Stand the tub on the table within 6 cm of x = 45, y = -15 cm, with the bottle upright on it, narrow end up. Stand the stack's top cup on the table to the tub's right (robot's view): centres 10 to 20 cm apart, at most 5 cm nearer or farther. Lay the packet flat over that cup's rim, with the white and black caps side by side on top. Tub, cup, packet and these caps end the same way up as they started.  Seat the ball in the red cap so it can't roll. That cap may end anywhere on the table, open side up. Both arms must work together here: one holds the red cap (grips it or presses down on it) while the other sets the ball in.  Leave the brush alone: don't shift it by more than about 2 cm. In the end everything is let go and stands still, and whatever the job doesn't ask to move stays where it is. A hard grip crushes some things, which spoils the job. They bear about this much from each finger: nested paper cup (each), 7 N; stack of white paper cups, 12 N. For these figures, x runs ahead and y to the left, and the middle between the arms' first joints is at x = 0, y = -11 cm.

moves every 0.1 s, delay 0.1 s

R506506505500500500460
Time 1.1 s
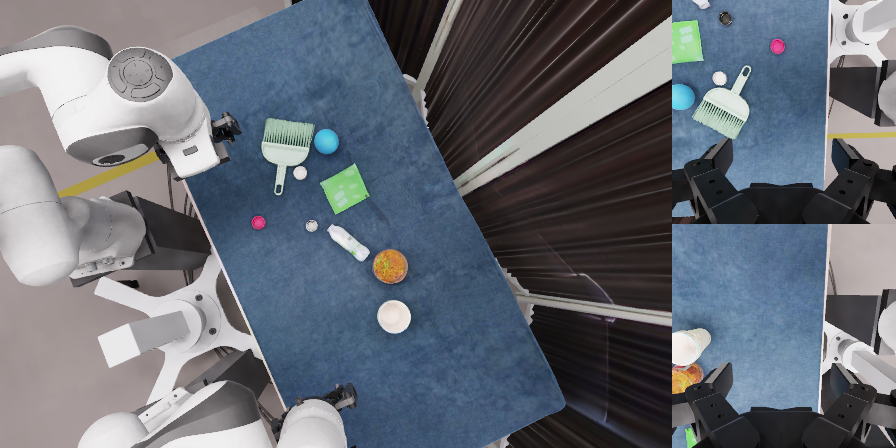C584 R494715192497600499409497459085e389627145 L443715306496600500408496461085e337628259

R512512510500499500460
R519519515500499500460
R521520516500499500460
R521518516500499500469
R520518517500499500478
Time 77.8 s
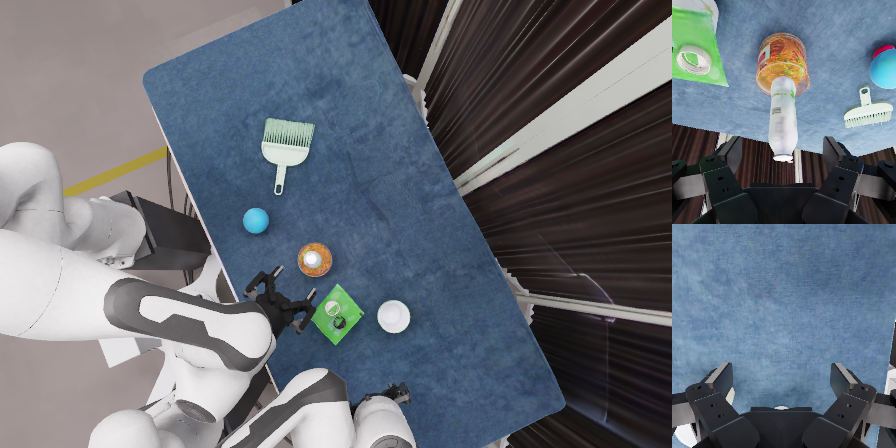C584 R522751185500600500409500459084e428620162 L484743245540571559417500556070e385622263

done
